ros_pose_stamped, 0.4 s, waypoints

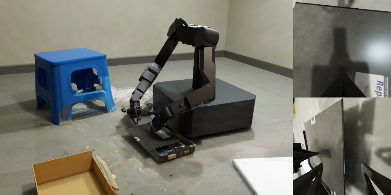R 412 41 90, 9 75 -66, 10 -66 -74, 69. L 367 200 79, 20 -56 -81, -95 -31 -2, 0. Camera 944 1691 897, -32 -88 -34, -94 34 0
right_pose: {position: {x: 0.4117, y: 0.0406, z: 0.0897}, orientation: {x: -0.910, y: -0.027, z: -0.062, w: 0.410}}
right_gripper: {position: 0.0686}
left_pose: {position: {x: 0.3670, y: 0.1996, z: 0.0786}, orientation: {x: 0.768, y: -0.559, z: 0.257, w: 0.176}}
left_gripper: {position: 0.0000}

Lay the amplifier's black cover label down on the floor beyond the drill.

right_pose: {position: {x: 0.4108, y: 0.0478, z: 0.0849}, orientation: {x: -0.910, y: -0.027, z: -0.065, w: 0.409}}
right_gripper: {position: 0.0684}
left_pose: {position: {x: 0.3664, y: 0.2036, z: 0.0852}, orientation: {x: 0.789, y: -0.537, z: 0.243, w: 0.173}}
